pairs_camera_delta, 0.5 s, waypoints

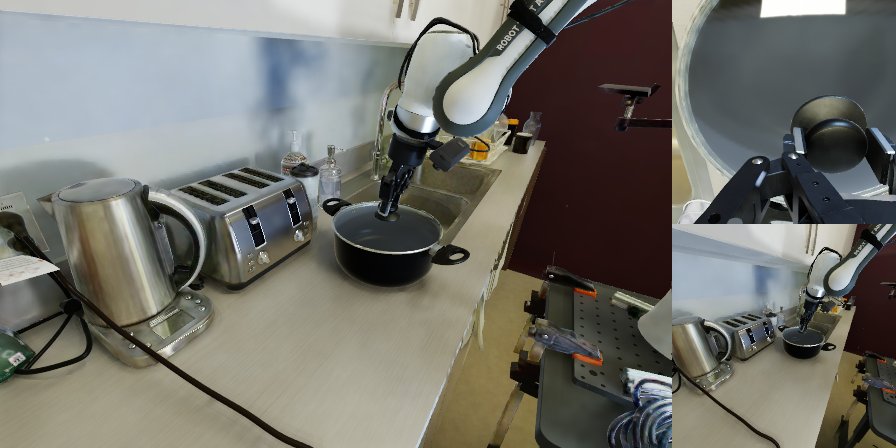R 119 -39 728, -19 81 55, -55 38 -74, 46. Camera 450, 3 -89 -46

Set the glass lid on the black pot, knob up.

position x=+0 y=+0 z=+0 rotation rx=+0.3 ry=+0.2 rz=-0.2 grip=+18
